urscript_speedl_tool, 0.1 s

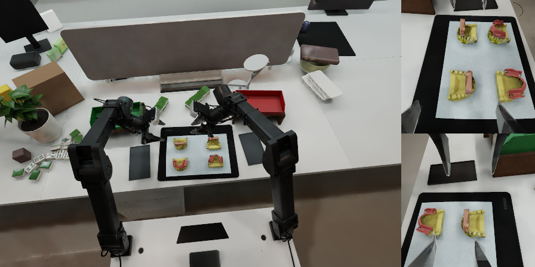R -39 722 487, -80 59 -11, -6 10 99, 39. L -183 751 488, 79 61 4, 6 -1 -100, 76. Camera 887, -1 84 54, 100 2 0

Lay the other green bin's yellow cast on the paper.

halt
